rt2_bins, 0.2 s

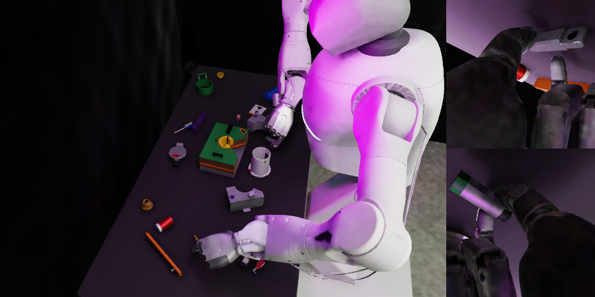R 249 -79 33, 24 -10 -97, -39 -92 0, 12, tips -45 -84 196, -44 -102 196, -28 -77 98, -6 -78 91, 12 -85 82. L 402 397 18, 39 -32 -86, 64 77 0, 28, tips -46 79 196, -46 115 196, -26 79 99, -6 81 93, 13 87 83. Camera 227 890 994, 16 -67 -72, -97 -22 0

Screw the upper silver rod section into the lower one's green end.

0 128 128 128 128 128 128 255 128 128 128 128 128 128 128 128 128 128 128 128 128 128 128 131 126 124 128 128 128 180 128 128 128 128 128 128 128 128 128 128 128 128 128 128 128
